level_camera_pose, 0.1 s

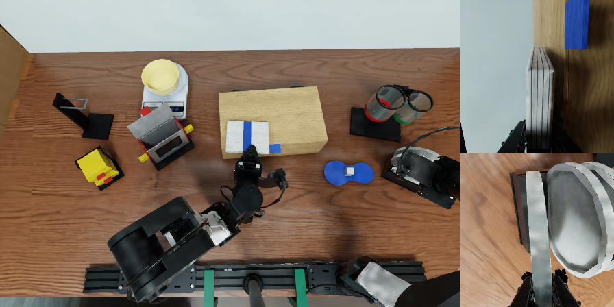R 472 665 173, 19 92 33, 46 -38 80, 8. L 40 677 261, 17 14 98, -3 99 -14, 14. Camera 799, -3 94 35, 100 3 0
R618666293519592533546462580008 L510669315517514598497599486014

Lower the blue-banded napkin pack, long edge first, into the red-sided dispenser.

R617666291519592533547462580000 L510669315517514597497599486004
